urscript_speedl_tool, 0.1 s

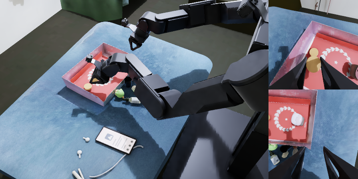R 7 799 1009, -31 94 15, 45 1 89, 51. L -189 854 830, -70 71 10, 14 1 99, 37. Camera 928, 0 74 67, 100 0 0

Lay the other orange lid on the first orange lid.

speedl(in_tool([0.000, 0.000, 0.000, 0.00, 0.00, 0.00]), a=5) # right
rq_move(127) # right
speedl(in_tool([0.000, 0.008, 0.056, -0.03, 0.01, -0.01]), a=5) # left
rq_move(188) # left
